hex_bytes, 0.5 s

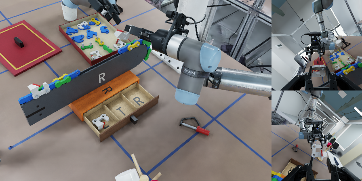R -44 545 819, 51 23 -83, -62 -58 -54, 48. L 23 548 765, -74 19 65, 61 60 52, 47. Camera 904, 5 75 66, 100 -7 0

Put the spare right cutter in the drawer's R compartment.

6325AE6E990D48796F743800800800800800800E9E
